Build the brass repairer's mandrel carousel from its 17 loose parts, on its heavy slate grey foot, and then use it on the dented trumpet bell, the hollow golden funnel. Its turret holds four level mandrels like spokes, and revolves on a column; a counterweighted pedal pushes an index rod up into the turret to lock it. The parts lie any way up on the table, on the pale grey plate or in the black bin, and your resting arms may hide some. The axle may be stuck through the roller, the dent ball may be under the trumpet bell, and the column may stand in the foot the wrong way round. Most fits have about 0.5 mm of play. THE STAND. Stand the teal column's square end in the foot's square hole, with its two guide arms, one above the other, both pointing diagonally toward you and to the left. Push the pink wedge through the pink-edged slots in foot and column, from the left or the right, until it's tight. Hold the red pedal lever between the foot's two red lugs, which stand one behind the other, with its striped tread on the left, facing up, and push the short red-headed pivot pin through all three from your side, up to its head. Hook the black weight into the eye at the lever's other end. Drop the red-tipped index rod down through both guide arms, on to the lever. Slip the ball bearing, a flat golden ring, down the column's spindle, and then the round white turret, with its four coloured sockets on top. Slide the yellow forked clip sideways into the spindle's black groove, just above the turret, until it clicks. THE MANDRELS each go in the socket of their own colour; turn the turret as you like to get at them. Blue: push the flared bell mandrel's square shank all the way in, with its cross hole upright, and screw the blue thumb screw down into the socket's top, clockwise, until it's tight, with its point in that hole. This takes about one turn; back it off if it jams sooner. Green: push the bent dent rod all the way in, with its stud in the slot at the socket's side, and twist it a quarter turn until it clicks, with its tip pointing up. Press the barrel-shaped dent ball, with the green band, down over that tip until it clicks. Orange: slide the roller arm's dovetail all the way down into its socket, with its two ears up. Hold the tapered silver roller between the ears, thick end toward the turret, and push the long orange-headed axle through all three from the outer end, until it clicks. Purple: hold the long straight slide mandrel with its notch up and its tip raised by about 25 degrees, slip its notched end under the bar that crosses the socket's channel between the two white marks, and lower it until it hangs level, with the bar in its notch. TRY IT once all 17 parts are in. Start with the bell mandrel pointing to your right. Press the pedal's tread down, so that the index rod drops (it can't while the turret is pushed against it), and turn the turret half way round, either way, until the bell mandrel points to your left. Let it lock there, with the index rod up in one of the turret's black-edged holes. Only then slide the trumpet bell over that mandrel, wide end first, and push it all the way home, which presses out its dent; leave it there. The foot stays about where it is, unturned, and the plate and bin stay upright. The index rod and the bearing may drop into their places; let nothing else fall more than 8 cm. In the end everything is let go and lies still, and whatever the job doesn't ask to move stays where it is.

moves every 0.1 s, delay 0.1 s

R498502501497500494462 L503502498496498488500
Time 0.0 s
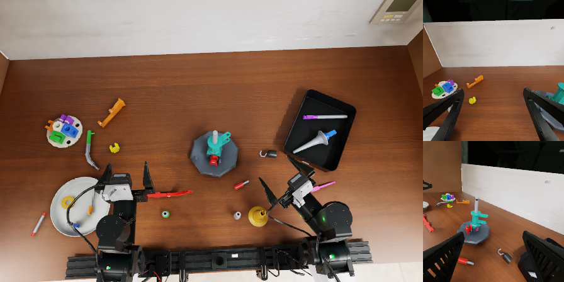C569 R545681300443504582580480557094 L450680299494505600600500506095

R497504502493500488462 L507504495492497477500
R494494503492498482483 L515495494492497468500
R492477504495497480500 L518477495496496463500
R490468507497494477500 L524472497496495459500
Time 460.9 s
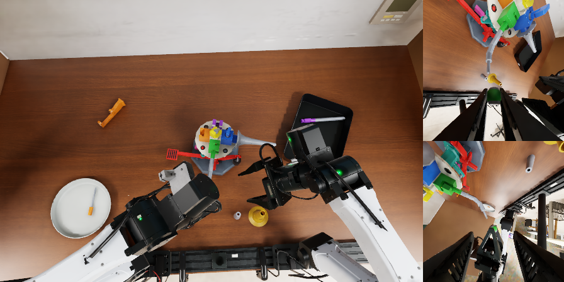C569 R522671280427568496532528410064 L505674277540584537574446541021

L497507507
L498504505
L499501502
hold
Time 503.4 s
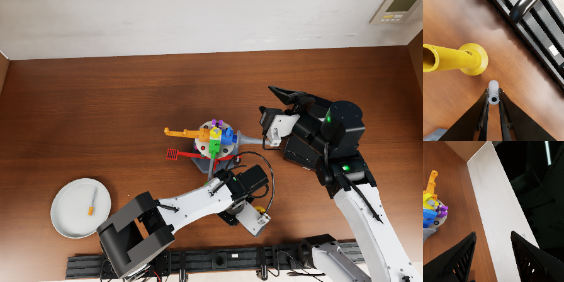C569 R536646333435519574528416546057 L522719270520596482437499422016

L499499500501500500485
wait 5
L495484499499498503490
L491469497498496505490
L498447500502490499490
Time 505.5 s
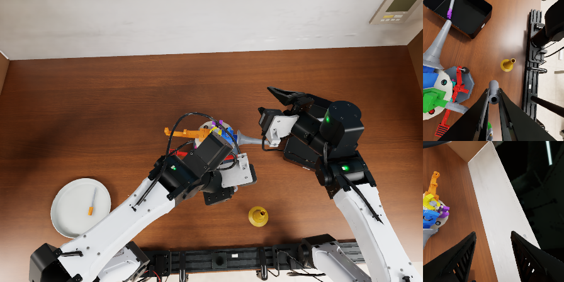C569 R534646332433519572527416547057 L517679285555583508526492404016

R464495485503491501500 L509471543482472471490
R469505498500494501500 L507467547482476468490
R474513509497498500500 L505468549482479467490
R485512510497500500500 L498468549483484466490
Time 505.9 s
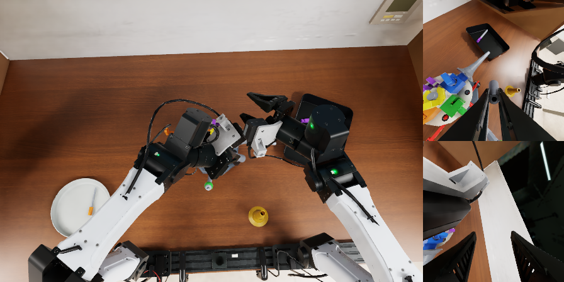C569 R522644328425517564521415548057 L520669302575562523549471418016

R494504506 L493466548484487465490
R500496502 L488467542486492468490
R500496501 L485470536487496471490
R500496501 L485475526490500476490
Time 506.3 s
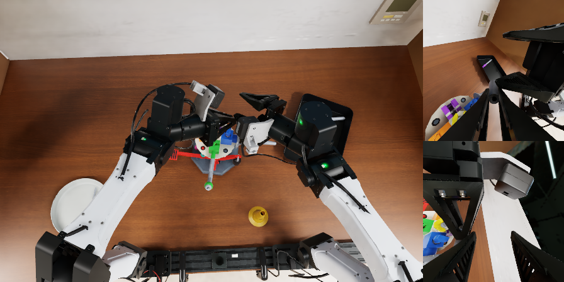C569 R519647330425519564521415549057 L517657321587534534548449429016

L484476521493502480490
L486482513495504484490
L488486511497505487490
L489493509496504491490
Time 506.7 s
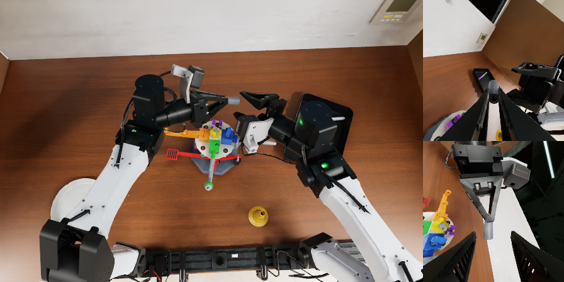C569 R519647330425518564522416549057 L512648330592515536538439430016

L489498509496503494490
L492500506497503496490
L494501504498502498490
L497501503
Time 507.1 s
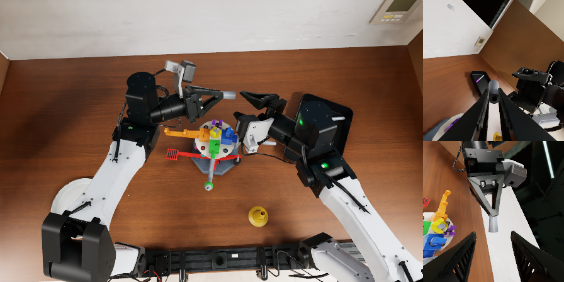C569 R519646330425518564522416549057 L510647332593510535533435431016

L497501503
L497501503
L497501503
L497500503
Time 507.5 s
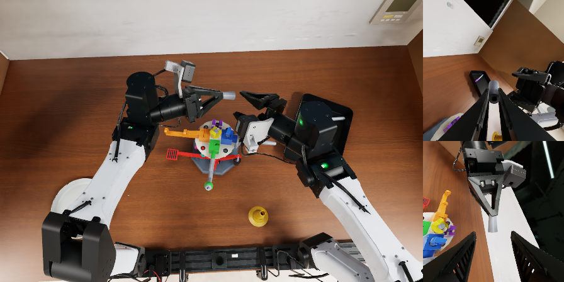C569 R519646330425518564522416549057 L509647332593510534532434432016

L498498502
L499496501
L500495501
L500495501
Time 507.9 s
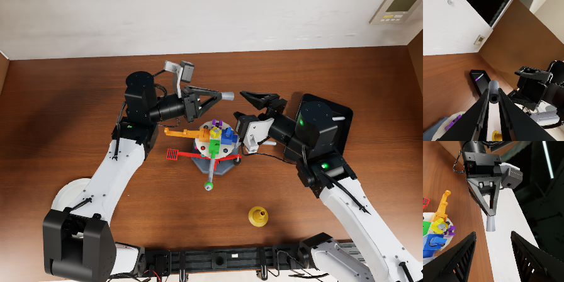C569 R519646330425517564522415549057 L509648332594511533531433432016

L500495502
L500495502
R498504501498500500500 L500496502
R496507502497500500500 L500496501
R495507504 L500498501
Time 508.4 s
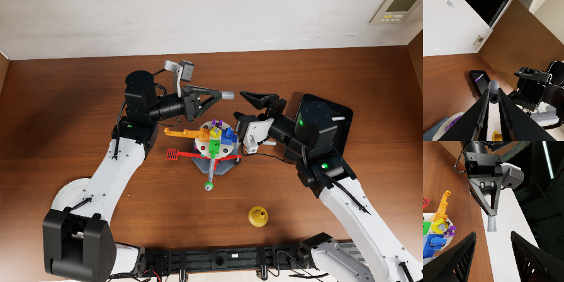C569 R519646330425517564522416549057 L509647332594510533531434432016

R494507507
R490508512
R487508515
R487505516
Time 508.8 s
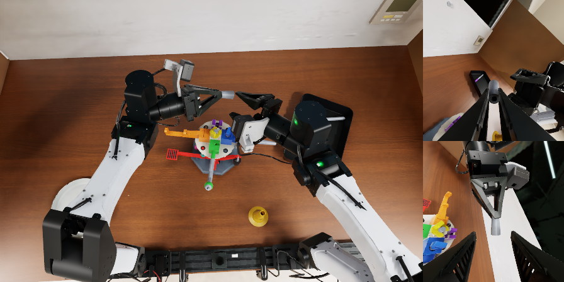C569 R516648331424519563521416550057 L509647332594510533531434432016

R489500515
R492494513
R493492512
R493492511
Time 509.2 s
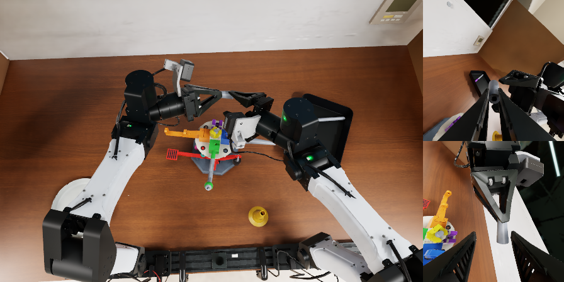C569 R513652334425520563521417552057 L509647332594510533531434432016

R493493511
R493493512
R493493511
R495492510
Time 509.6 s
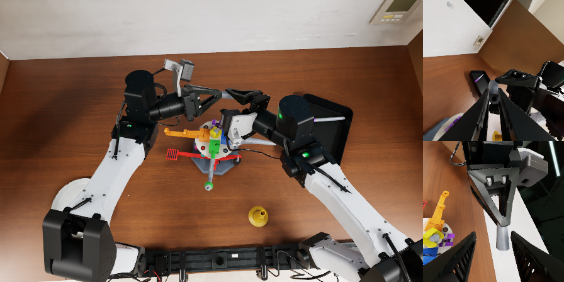C569 R511652335425520563521417552057 L509647332594510533531434432016

R496492507
R498491507
R498492506
R498492506
R498492506
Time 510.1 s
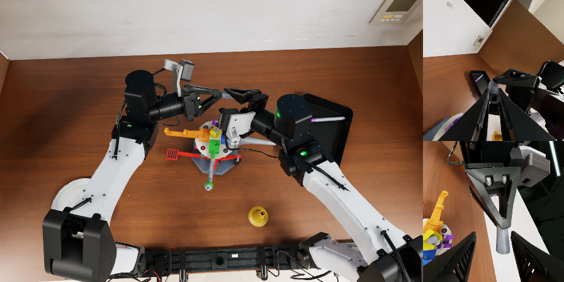C569 R510652336425520563521417552057 L509647332594510533531434432016

R498494505
R499497503
R500499502
hold
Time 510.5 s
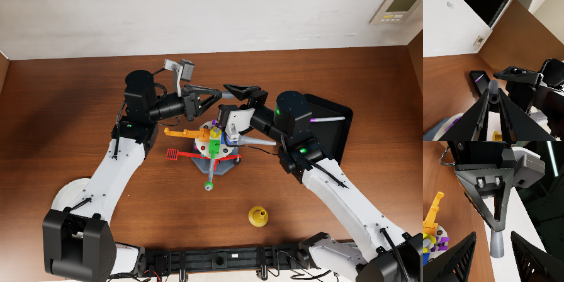C569 R510650337425519563522417551057 L509647332594510533531434432016

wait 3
R500499500
R500499501
R500498501
R501499502
hold
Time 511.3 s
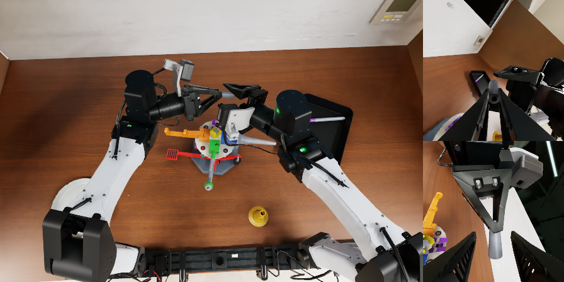C569 R510650338425519564522417551057 L509647332594510533531434432016

hold
R502501501
R502501501
R501501501
R501502500
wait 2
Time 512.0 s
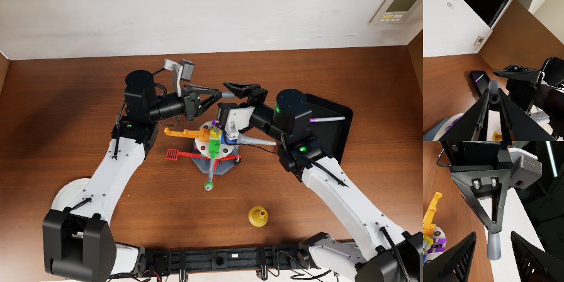C569 R510649338425519564522417551057 L509647332594510533531434432016

hold
R500501500500500500460
R500501500500500500460
R500501500500500500465
R500501500499500500481
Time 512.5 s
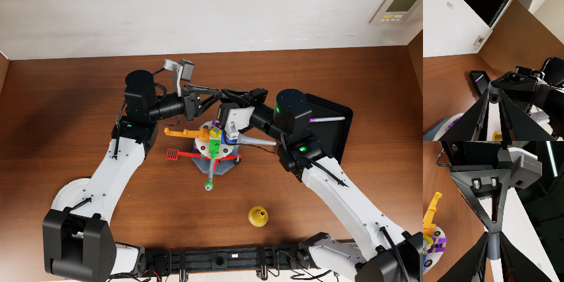C569 R510649338425519564522417551019 L509647332594510533531434432016

R500501500499500500482
R500501500500500500482
R500501500500500500482
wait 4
L500500500500500500514
L500500500500500500511
L500500500500500500508
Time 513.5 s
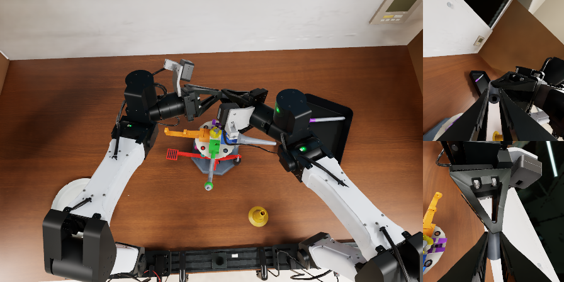C569 R510649338425519564522417551019 L509647332594510533531434432022

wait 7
L496500497500501500500
R500499500 L493500494
L488499491499502500500
L485499487499503500500
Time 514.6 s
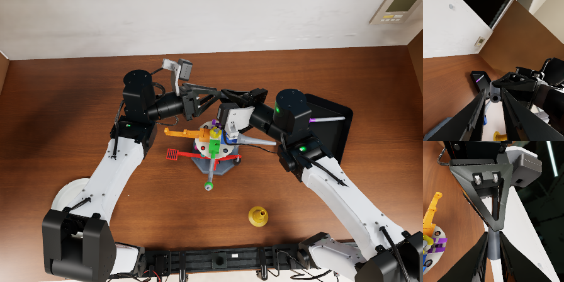C569 R510650338425519564522417551019 L507647333593510534532434432026

L482498483499503500500
L480499481
L470498477500500501511
L462499472500498503511
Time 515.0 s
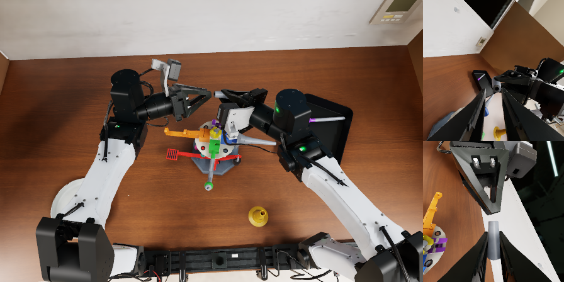C569 R510650338425519564522417551019 L501646332593511535533433433029

L451494463504492505506
L445489455509488507500
R501507498495500499490 L442493450512484511500
R502515496491501499490 L442500450514480515500
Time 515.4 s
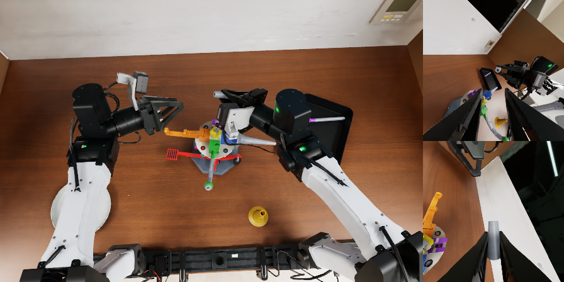C569 R510650338425520563522417552019 L482643322586516548546436439037

R494516495484500498490 L442515456513477521500
R485515494478499498490 L440526463511474525500
R476507498475499499490 L438538472506473529500
R468499500474499500490 L437546477502474531500
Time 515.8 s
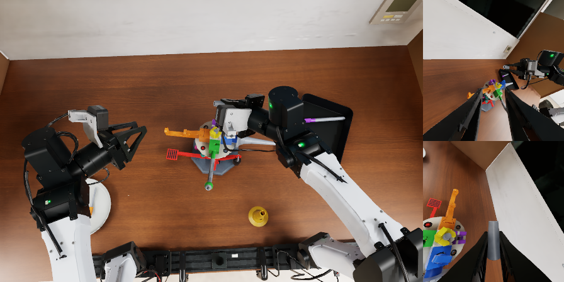C569 R509659336427538557517430569019 L462645308564525573574453451037

R465496500473500499490 L437553480495476532500
R464495500473501498490 L437556480490478531500
R464496498474501497490 L438559477484482530500
R465498497475502496490 L440561473480485528500
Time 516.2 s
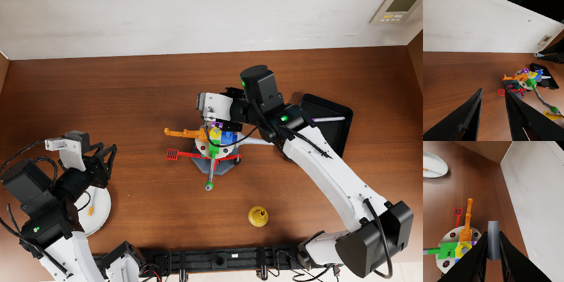C569 R499662334430560539513457589019 L441659301530544585595477478037

R467502494475503495490 L444563468475490525500
R467506493476503495490 L448565463471493522500
R468509492477504494490 L454567458467497517500
R467512491478504494490 L460566453465499514500
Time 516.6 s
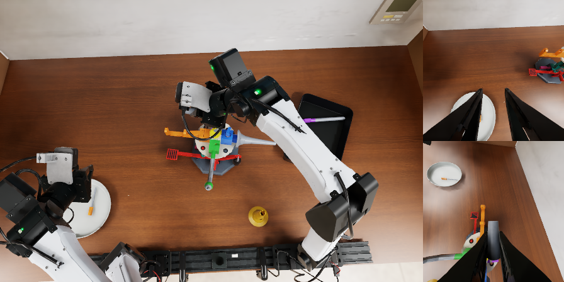C569 R490665331438576520513484598019 L422675292505569573600497497037

R462518497483503496490 L469563450465503510500
R457524503488502498490 L476560449466504506500
R469530502491501499490 L484556455470505502500
R483533497493500498490 L489551461474505500500
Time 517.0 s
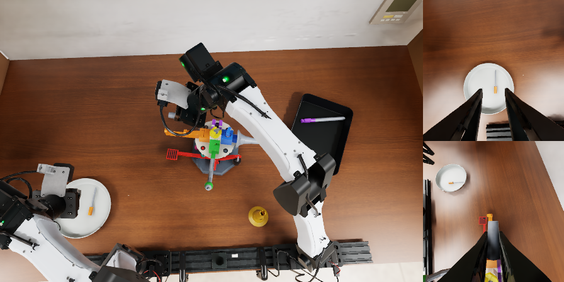C569 R479672331443582508515501599019 L409692279496589545600505497037

R493525495496500499490 L495547472481504498500
R497524492496499499490 L498545480486503497500
R499519490496499498490 L510542486490502494500
R500512489497498499490 L519540490492502492500
